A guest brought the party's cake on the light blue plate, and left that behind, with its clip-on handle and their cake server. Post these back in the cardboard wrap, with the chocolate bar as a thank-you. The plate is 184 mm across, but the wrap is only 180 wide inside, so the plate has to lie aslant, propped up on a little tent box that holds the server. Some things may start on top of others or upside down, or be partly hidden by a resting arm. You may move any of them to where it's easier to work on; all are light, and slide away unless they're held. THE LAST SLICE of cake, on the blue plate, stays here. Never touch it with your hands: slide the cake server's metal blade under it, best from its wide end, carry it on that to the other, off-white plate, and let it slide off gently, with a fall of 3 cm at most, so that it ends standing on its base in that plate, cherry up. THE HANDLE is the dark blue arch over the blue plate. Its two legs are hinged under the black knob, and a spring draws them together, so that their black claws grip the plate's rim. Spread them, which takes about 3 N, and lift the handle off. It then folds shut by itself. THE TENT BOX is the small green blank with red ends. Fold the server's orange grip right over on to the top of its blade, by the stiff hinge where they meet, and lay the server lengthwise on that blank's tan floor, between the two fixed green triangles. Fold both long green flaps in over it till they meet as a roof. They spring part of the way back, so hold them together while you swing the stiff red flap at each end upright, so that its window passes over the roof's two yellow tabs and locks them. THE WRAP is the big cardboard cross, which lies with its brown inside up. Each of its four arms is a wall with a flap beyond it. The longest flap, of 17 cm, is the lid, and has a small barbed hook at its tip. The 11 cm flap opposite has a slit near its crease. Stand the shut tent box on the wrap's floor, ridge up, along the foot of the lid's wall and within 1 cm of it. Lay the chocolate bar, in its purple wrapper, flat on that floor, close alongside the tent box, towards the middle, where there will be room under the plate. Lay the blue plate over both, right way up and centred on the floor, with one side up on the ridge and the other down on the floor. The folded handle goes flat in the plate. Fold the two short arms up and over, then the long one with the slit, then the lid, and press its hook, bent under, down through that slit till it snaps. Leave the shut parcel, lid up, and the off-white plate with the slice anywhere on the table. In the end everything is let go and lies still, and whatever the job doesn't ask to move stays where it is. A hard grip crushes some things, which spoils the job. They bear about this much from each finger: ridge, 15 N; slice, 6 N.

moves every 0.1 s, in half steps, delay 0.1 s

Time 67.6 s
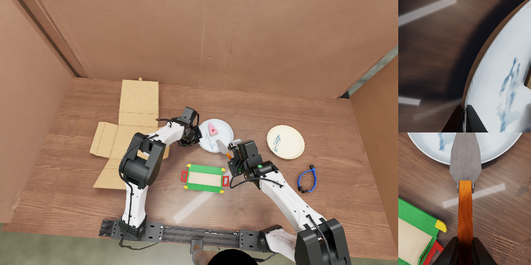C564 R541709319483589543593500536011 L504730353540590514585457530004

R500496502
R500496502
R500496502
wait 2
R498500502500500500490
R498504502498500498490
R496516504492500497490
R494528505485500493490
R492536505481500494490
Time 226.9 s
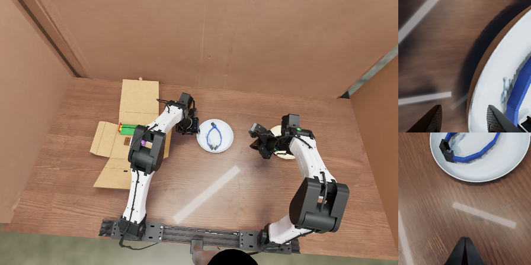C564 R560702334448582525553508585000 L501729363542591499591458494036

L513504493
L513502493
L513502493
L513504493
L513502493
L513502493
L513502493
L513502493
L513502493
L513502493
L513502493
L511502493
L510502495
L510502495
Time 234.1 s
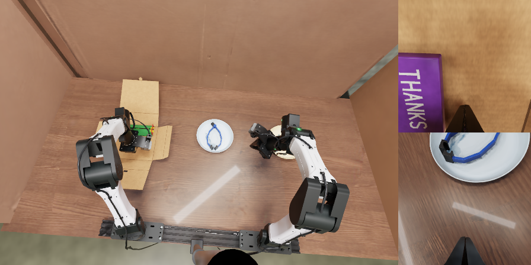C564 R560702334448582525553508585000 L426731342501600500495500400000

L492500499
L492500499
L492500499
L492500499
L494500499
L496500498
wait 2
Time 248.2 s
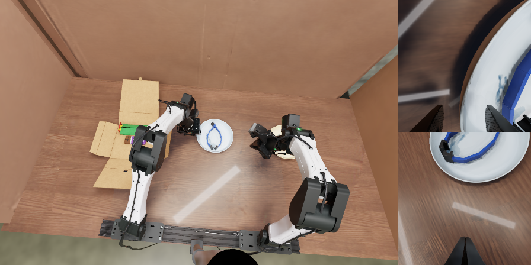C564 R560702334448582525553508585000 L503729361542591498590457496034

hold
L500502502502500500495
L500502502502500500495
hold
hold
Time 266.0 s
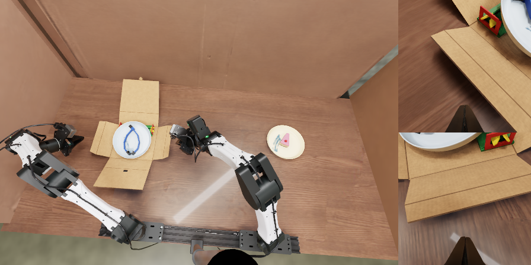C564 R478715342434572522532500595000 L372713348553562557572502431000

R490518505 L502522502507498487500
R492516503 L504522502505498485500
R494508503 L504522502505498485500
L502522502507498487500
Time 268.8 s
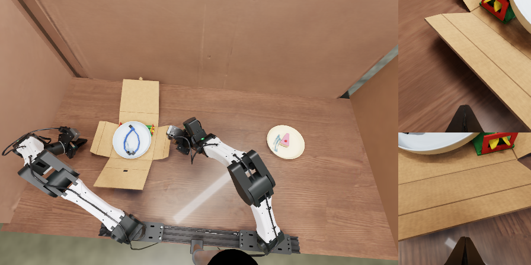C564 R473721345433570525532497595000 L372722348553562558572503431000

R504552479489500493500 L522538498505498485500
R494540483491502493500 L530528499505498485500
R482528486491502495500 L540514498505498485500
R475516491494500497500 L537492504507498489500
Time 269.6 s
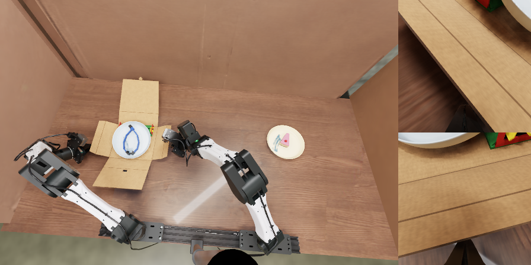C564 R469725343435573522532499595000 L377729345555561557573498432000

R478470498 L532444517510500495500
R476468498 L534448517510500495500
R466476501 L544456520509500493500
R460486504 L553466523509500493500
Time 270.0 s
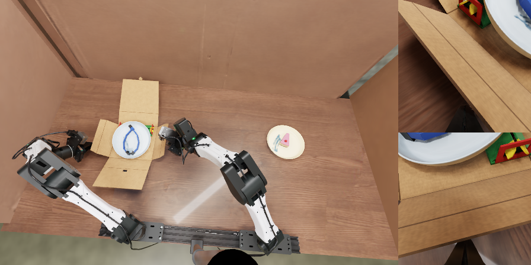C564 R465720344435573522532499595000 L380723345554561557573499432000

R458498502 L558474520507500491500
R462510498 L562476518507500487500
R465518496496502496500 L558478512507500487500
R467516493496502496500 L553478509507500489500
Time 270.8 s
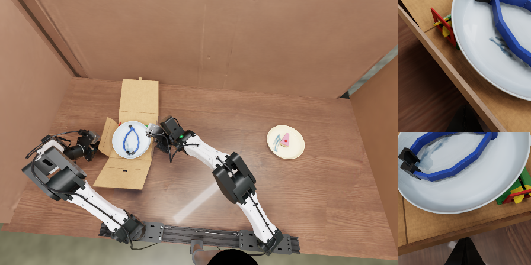C564 R452717345434571524532498595000 L393722345553562558573501432000

R485526491496500496500 L535482508507502489500
R491524491496500496500 L531482509507502491500
R491524491496500496500 L533484511509502491500
R491522489496498496500 L535484510507502489500
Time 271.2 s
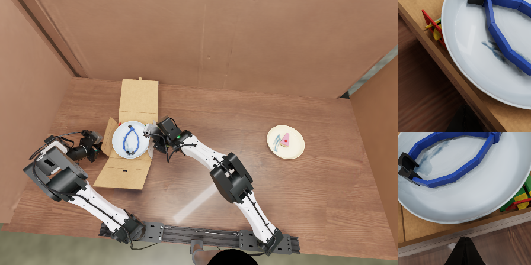C564 R450718346435572525533498594000 L395723344553562558574501432000

R489522489496498496500 L535484510507502489500
R489520487496496498500 L535486510507502489500
R488520485496496498500 L535486508507504489500
R488520483494496499500 L535486508505504487500
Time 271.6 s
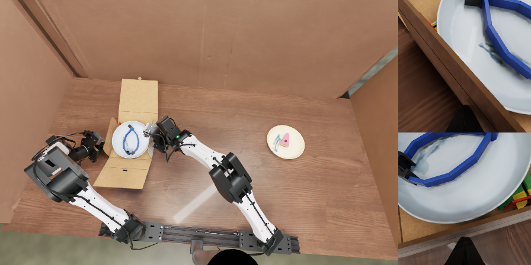C564 R450719346435572525534498594000 L396723345551562560574502433000

R488518483494496499500 L535486510505506487500
R488518483496496498500 L533486511505506487500
R488518483496496498500 L533486511507506487500
R488518483496496498500 L533486511507506487500
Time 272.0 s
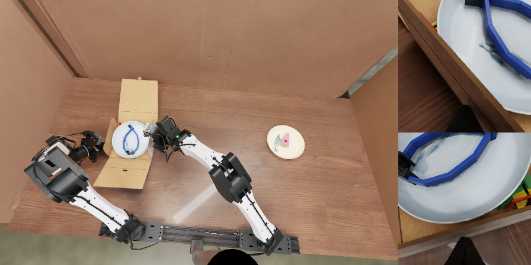C564 R450719346436573525534498594000 L396723345551562560575503434000

R488518483496496498500 L533486511507506487500
R488518483496496500500 L533486511507506487500
R488518483496496500500 L533486511507506487500
R488516483496496500500 L533486511507506487500
R488516483496494500500 L533486511507506489500
R488516481496494500500 L531486511507506489500
R486514479494494501500 L529486509505504489500
R486514477494492501500 L527486509505504489500
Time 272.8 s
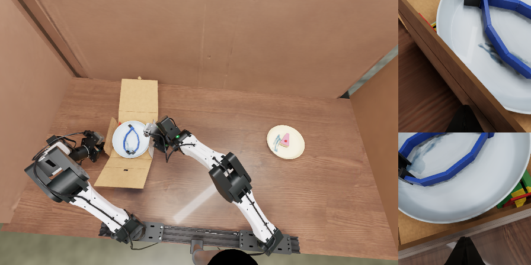C564 R451719347437573527536497593000 L397723345551562560574503433000

R484514478494492503500 L527486509505504489500
R483512476494492503500 L527486507507504489500
R483514476494492503500 L525486507507504489500
R488512477494492503500 L521488508505504489500
R492510481494492503500 L517488506505504489500
R503506486494492503500 L503490506505504489500
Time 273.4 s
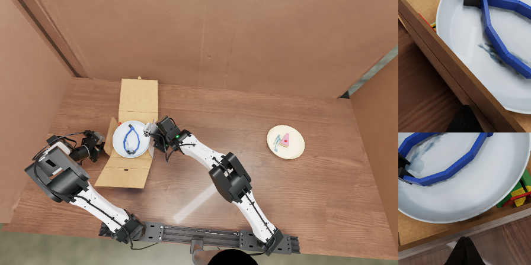C564 R451719347438573527536496593000 L397723345551562560574503433000

R515502490494492503500 L488494503505504489500
R529486487494490503500 L477490506503500494500
R543472486494490503500 L463494508502494498500
R559446484496492502500 L460492506492486505500
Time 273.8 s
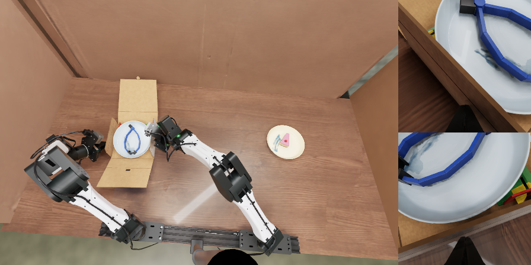C564 R452721347437574525535498594000 L398720344555560558573498432000

R567412487500494504500 L460490504485478510500
R570390495505496506500 L460484504477474514500
R576394492507498505500 L462472502474472517500
R583412485504500504500 L464468498472470519500
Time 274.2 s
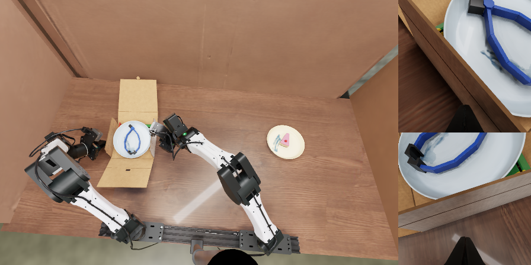C564 R459712344437574522533500594000 L397719345551565557577495437000

R585436481502502502500 L463476494472470519500
R590450479502506504500 L463480492470468517500
R596458474504510504500 L465482492470466517500
R596462474505512506500 L463480492470468517500
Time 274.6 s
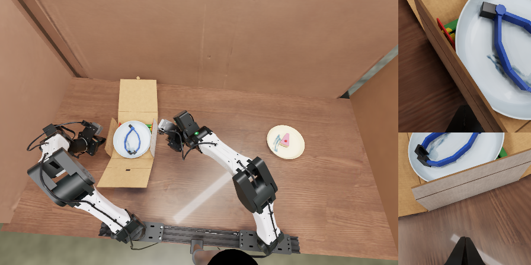C564 R470703341436573525536500593000 L396714346540575553584493446000

R598462474507516505500 L461476496470468519500
R600466476505518506500 L458472500472466521500
R602470475504520504500 L453466509476466525500
R602472477504522504500 L456458519476466525514
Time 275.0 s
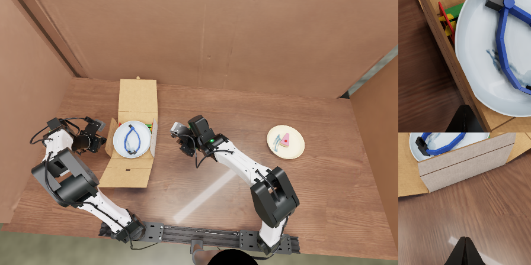C564 R482699337436570531542498591000 L398713345532584543590488457000

R604474475504522504500 L459456528476466525513
R604478475504522504500 L461456536479466526509
R604478475504522504500 L468464545476466525516
R600482476504522502500 L469474549474464523516
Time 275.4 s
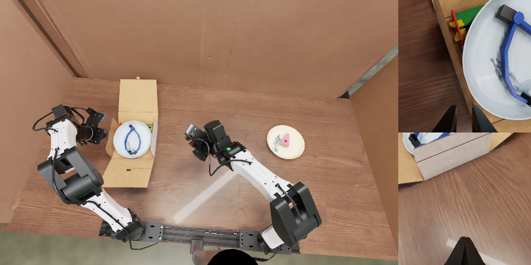C564 R496695333438568539550497586000 L399706349521591535594490468017

R592484476504520502500 L467490550474464523508
R567490483502516502500 L463510532480470518500
R557496484502512500500 L462512526480472516516
R553500485500512500500 L461506528480472516516
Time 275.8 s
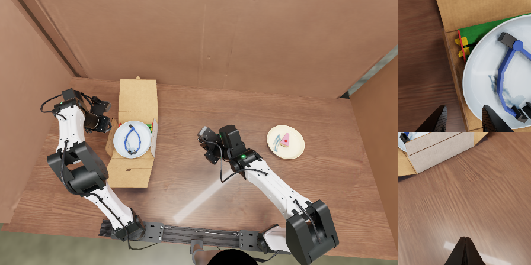C564 R506691330440566545557496582000 L402702356513596526597493478033

R555500484500512500500 L463502536482474518507
R551498485502510500500 L465506534486476518500
R545502485500510500500 L464508526488478517500
R537506486500508500500 L460510518491482515500
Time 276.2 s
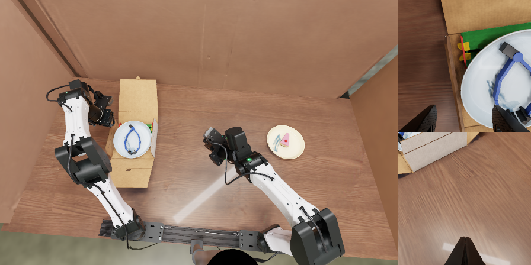C564 R511690329441565548560496580000 L403701361507598519599495486044

R535506486498506500500 L459514516491484513506
R535506486498506500500 L461516516491484513506
R537502486500508500500 L464520520489484513500
R532504483 L465520516491486513500
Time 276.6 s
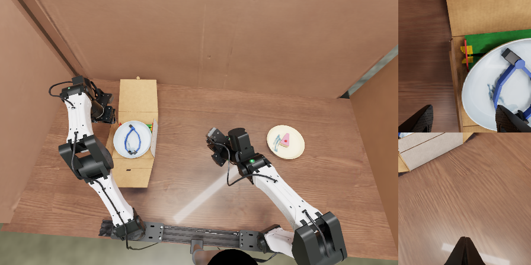C564 R513690329442565549562495579000 L403700363505599516600497491050

R527506485 L463522512495488513500
R525508487 L460522506495490511500
R523510488 L460520502495492511500
R523510488 L460520504495492511500
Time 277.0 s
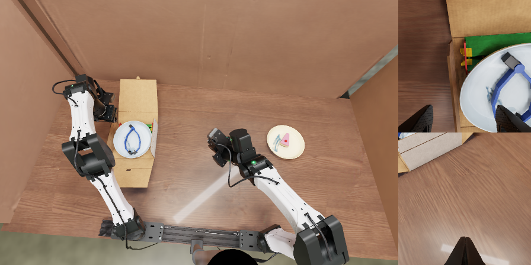C564 R514689329442564550562495578000 L404701364503599514600498493050

R523510488 L460518502497492510500
R525510489 L462518504497492508500
R523510490 L462518502495494509500
R517508492 L462518502497494508500
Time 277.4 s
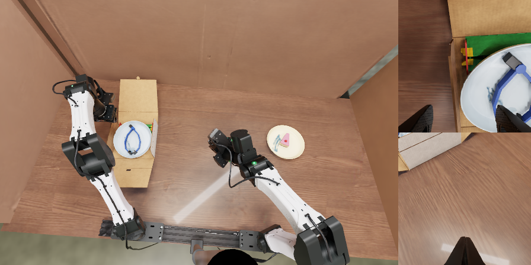C564 R515690328442564550563495578000 L404701364503599513600498493050

R515506490 L462518504497494508500
R515506490 L462518502497494508500
R513506493 L464518502497494508500
R513506493 L464518502497494508500
R513506493 L464518502495494509500
R513506493 L464518500495494509500
R513506493 L462518502497494508500
R513506493 L462518504497494508500
R512506495 L464518502497494508500
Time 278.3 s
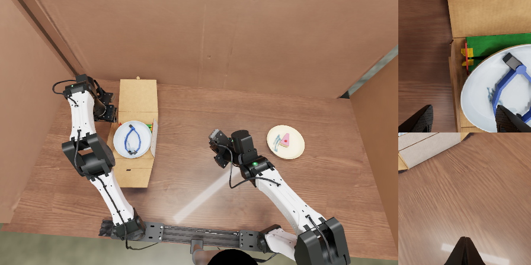C564 R516690328443564551563495578000 L404701364503599513600498493050

R508504497 L462518502497494508500
R506504497 L464518502495494509500
R504502498 L464518502497494508500
R504502498 L462518502497494508500
L464518502495494509500
L464518502495494509500
L462518502497494508500
L462518504497494508500
L464518502497494508500
L462518502497494508500
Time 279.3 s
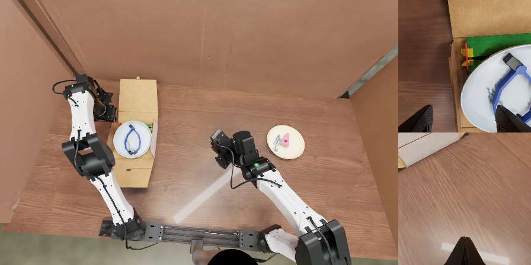C564 R517690327443565551564496577000 L404701364503599513600498493050

L464518500495494509500
L464518500495494509500
L464518502497494508500
L462522502497490508500
L461528496495488509500
L461540496495486509500
L461550494495486509500
L463552492495488509500
L465544492495490509500
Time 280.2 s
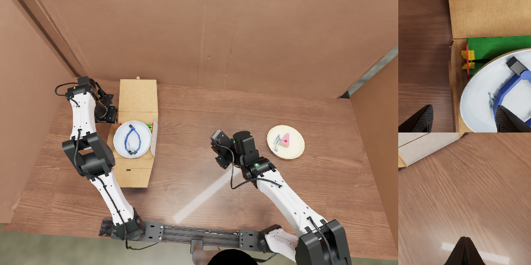C564 R517690327443565551564496577000 L404706365503599513600498496050

L465536494497490508500
L463522496499492510500
L465520496499492510500
L466518498499492510500
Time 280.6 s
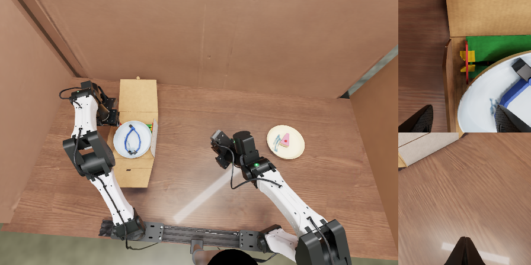C564 R517690327443565551564496577000 L404711364503599512600497497050

L466518498499492510500
L466514499499492510500
L466514499499494510500
L466514499499494510500
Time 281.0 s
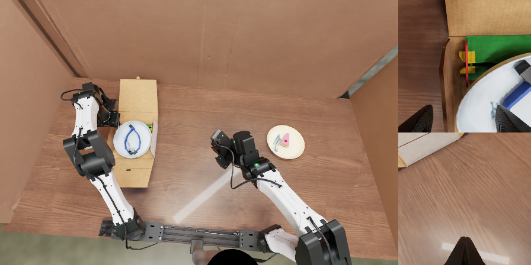C564 R517690327443565551564496577000 L404713364503599512600497498050

L468512497499494510500
L468510497499494510500
L466508499499494510500
L464504500499494512500
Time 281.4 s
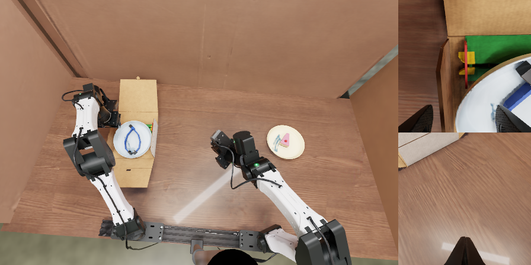C564 R517690327443565551564496577000 L404714363504599511600497498050

L464504500501494512500
L466504499501494510500
L466502499499494510500
L466500499501494510500
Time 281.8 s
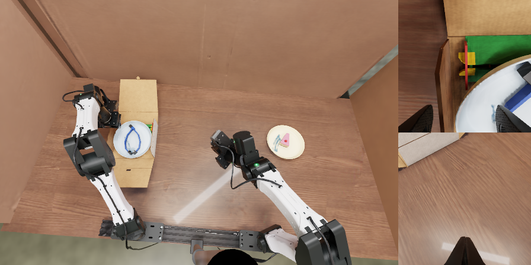C564 R517690327443565551564496577000 L404715363503599511600497498050

L464498502501494510500
L466498499501494510500
L464498502501494510500
L464498502501494510500
L466498501501494510500
L466498501501494510500
L464498502501494510500
L464498500501494510500
L466498501501494510500
L466498501501494510500
L464498502501494510500
L464498502501494510500
L464498502501494510500
L466498501501494510500
L466498501501494510500
L468498501501494510500
L468498501501494510500
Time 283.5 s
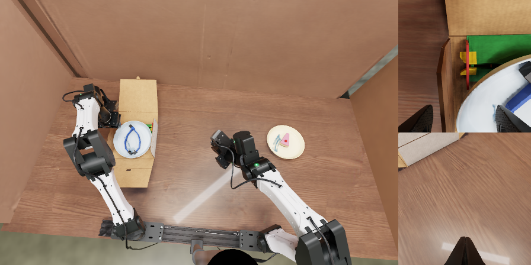C564 R517690327443565551564496577000 L404715363503599511600498498050

L456498503501492512500
L446498504501490514500
L440498504502488516500
L444498506501490514500
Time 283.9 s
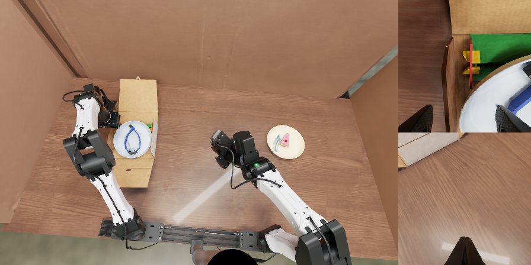C564 R517690327443565551564496577000 L403715363501599510600500498050

L448498507503490512500
L452500507503492510500
L462504504501492508500
L468504503501494506500
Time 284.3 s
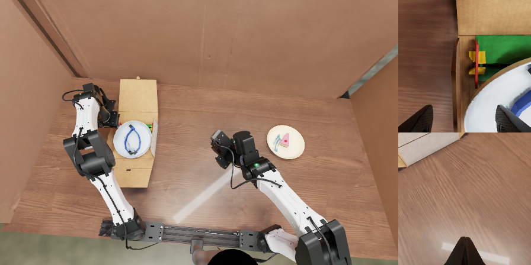C564 R517690327443565551564496577000 L402714363499599511600501499050

L474502503502494504500
L480504504502496502500
L484504502
L482504502
L482504502
L482504500
L482504500
L482504500
L482504500
L482504500
L482504500
L482502500
L482502500
L482502500
L482502500
L482502500
L482502500
L482502500
L486504497
L488502499
L488504497
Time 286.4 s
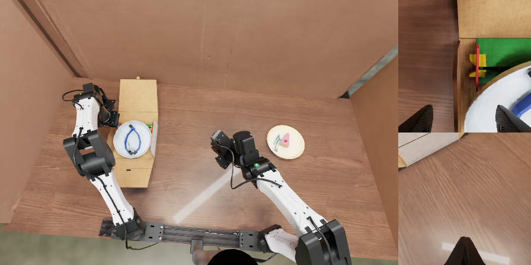C564 R517690327443565551564496577000 L402714364499599512600501499050

L488504497
L490504497
L490504497
L488504497
L488504497
L490504497
L490504497
L488504497
L490504497498500500492
L490504497498500500492
L490504497
L488502497
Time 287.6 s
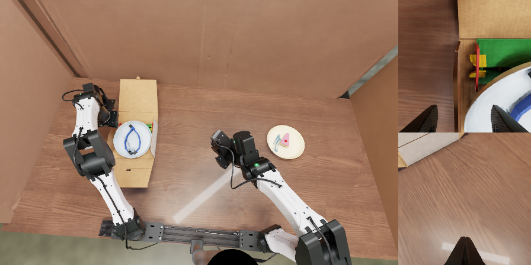C564 R517690327443565551564496577000 L402714364499599512600501499042

L488504497
L490502497
L488504497498500500477
L488502497500500500477
L488502497500500500490
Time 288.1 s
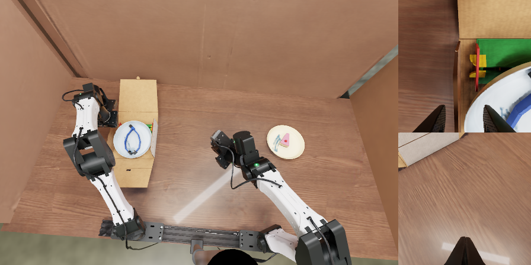C564 R517690327443565551564496577000 L402714364499599512600501499025

L490504497
L490504497
L490504497
L490504497498500500480
L490504497498500500480
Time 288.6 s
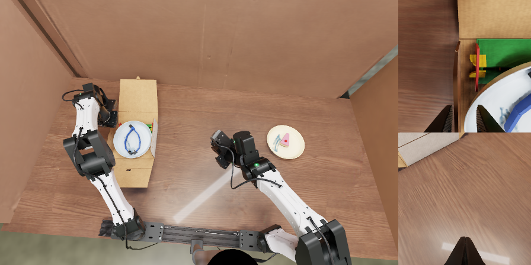C564 R517690327443565551564496577000 L402714364499599512600502500012

L490502497
L492504499
L492504499
L492504499
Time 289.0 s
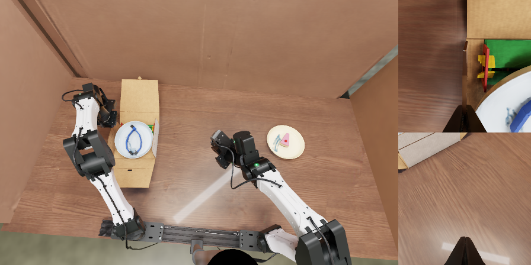C564 R517690327443565551564496577000 L401714364498599512600502500003

L492504499
L492504499
R500500496500502500500 L506504497
R499500492502506502500 L518504500500502502498
R502500478504518504500 L548506497498506504498
R503500470507532507500 L574508496499508506498
R501498470507532507500 L584508495498508504498
R507502469505542508500 L600508496498510500498
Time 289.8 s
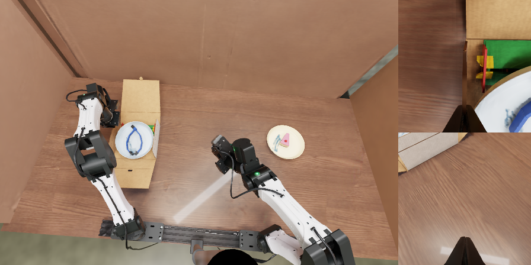C564 R517690323445562556569495573000 L405714364494599513600506498003

R512504465507552509500 L606508497498512498498
R514504476505544508500 L584508495498510496498
R518500482507548509500 L590508497498510496498
R520500480509552509500 L596508496498510496498
